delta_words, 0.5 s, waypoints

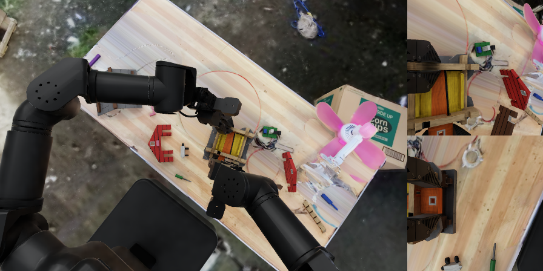R 69 888 54, 8 97 22, -95 1 31, 45. L 90 874 188, 47 87 -15, -31 0 -95, 12. Camera 985, 0 98 18, 100 0 0

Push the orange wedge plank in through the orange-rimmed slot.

R right 0 tipaway 0 open 17 L tipaway 0 close 12
